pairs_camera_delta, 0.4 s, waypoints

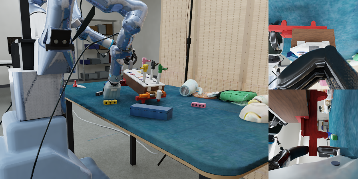R -107 -23 1240, 7 -33 94, -6 94 34, 14, tips -5 99 111, -22 109 141, -25 79 89, -39 79 74, -58 82 68. L -23 -139 1300, 33 82 -48, 89 -9 45, 18, tips 2 98 117, 24 114 143, 24 77 86, 39 75 74, 56 75 66. Camera 266, 0 -98 -18

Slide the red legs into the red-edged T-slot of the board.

R: position x=+33 y=-3 z=+15 rotation rx=+0.0 ry=+0.5 rz=-0.1 grip=-14 thumb thumb_x=+0 thumb_y=+0 thumb_z=+0 index index_x=+0 index_y=+0 index_z=+0 | L: position x=-1 y=+1 z=+0 grip=-18 thumb thumb_x=+0 thumb_y=+0 thumb_z=+0 index index_x=+0 index_y=+0 index_z=+0
